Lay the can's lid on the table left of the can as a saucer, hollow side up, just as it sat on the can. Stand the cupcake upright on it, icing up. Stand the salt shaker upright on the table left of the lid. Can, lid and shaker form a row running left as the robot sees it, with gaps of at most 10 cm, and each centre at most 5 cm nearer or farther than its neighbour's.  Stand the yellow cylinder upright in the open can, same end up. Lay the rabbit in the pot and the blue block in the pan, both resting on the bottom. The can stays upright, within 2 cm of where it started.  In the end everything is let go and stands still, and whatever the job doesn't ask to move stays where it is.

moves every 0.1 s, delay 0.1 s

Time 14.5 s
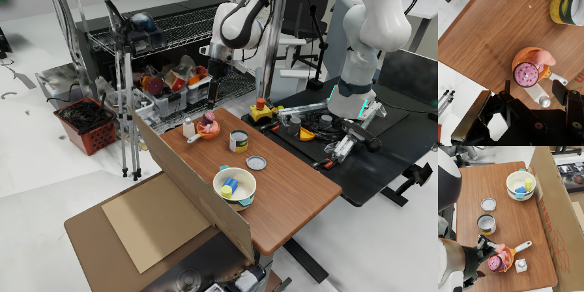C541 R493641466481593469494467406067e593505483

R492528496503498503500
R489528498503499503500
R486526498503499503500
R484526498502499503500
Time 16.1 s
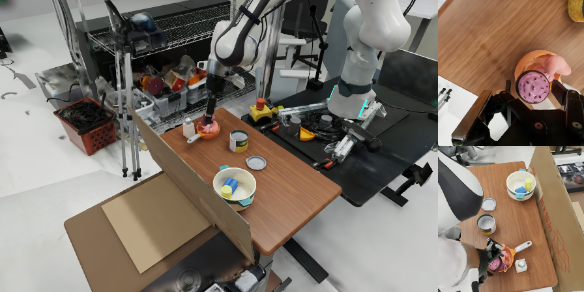C541 R490653463479593471497470405067e584511480

R501498499
R501498499
R502498500
R502498500
R502498500
R502498500
R502498500
R502498500499500500460
R502498500499500500460
R502498500499500500460
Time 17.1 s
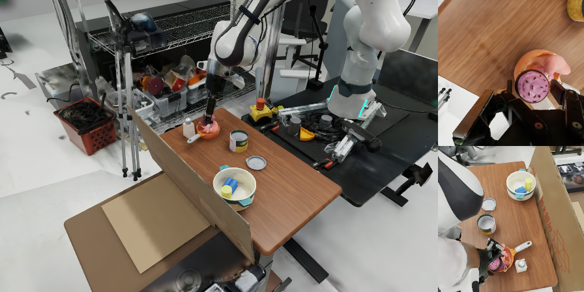C541 R489653463479593471497470405058e584511480

R502499500500500500460
R502499500500500500460
R502500500500500500460
R503500500500500500460
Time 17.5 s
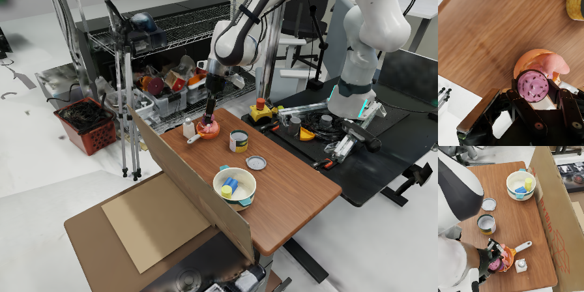C541 R489652463478593471497469405051e584511480

R502500500
hold
hold
hold
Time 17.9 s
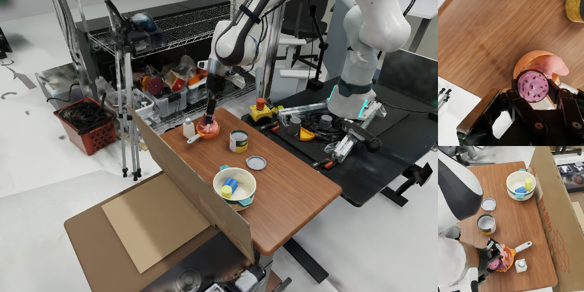C541 R490653463479593471497469405051e584511480

hold
R500489500
R501478499
R510463489504497497490
R520452480507494494490
R539456460513488487490
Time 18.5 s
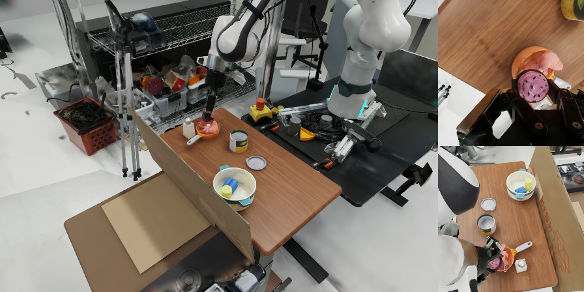C541 R489647463479594472500471404051e588509481

R554464444517484483490
R564478436521480478490
R567488435524478476490
R563496439524478474490
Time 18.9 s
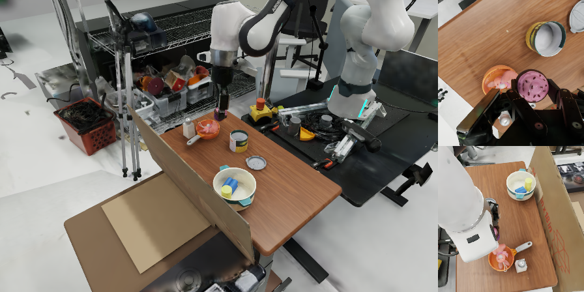C541 R501637448494598481513482402051e598503478

R555499442524478474490
R547513444522479474490
R541527445520481476490
R528547457516487483490
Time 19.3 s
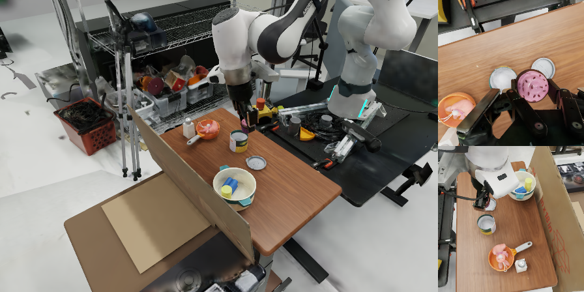C541 R526634425525597504538494408051e599505469

R517561468513493489490
R505560484511497494490
R498552494509500497490
R491540498507502500490
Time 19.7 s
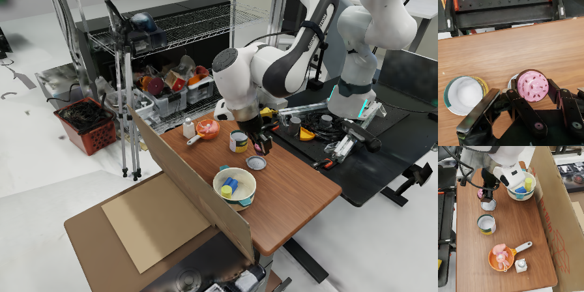C541 R535648415536592515548495412051e591514458

R488531499505502502490
R488520498505502502490
R489513498504502502490
R490508498504502502490
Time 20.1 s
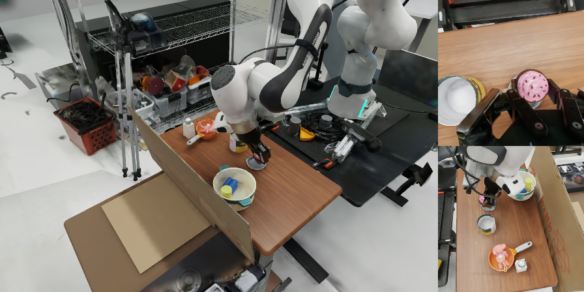C541 R535656415538591516548496412051e588518455

R490507498504502502490
R491507499504502502490
R492507499504502502490
R493507500504502502490
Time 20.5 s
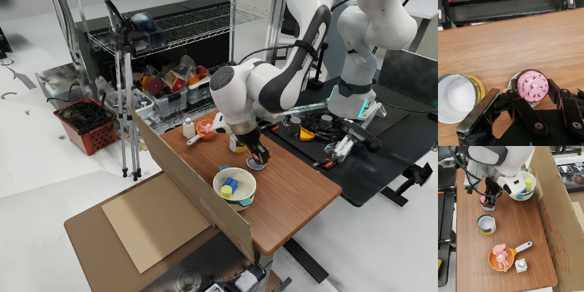C541 R534656414537591516547497412051e587519455

R494506501504501501490
R496503501
R498501501
R500498502
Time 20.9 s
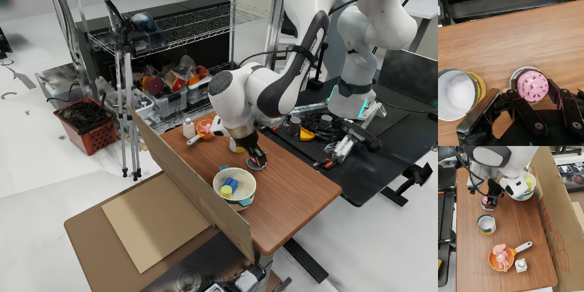C541 R532658414536591518546500411051e586521453

R502498503
R503498503
R503498503
R503498502
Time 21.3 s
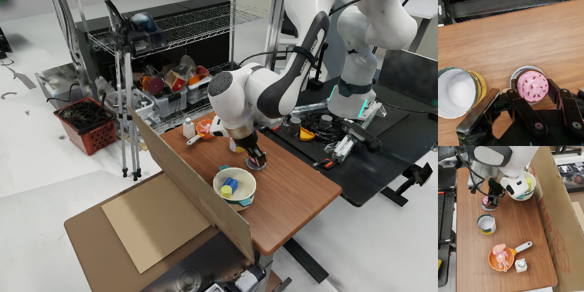C541 R532658414536591519546501411051e586521453

R502498501
R502498500
R501498500
hold
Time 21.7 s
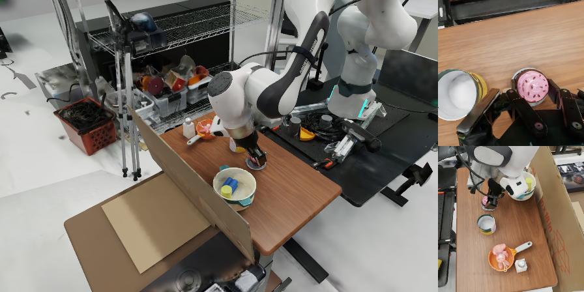C541 R533658414536591519546501411051e586521453

R500498500499499500516
R500498500499499500516
R500498500499499500516
R500498500499500500509
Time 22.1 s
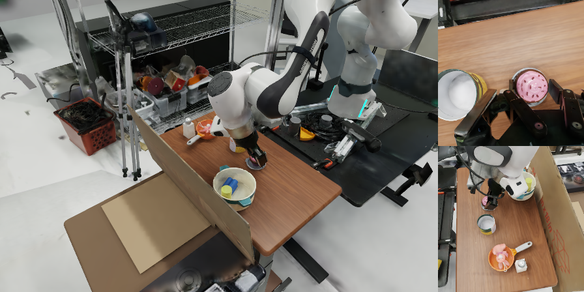C541 R533658415537591519546501411062e586521453

R500498500
R500498500
hold
hold
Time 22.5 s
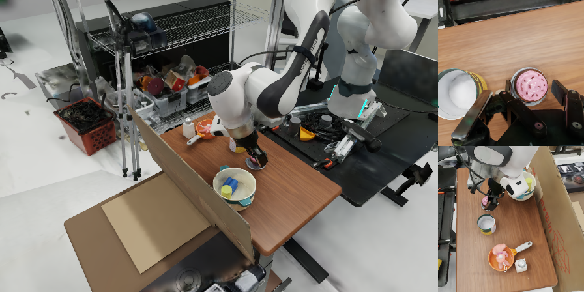C541 R532658414536591519546501411067e586521453

hold
hold
R502501501
R502501501
R502501501
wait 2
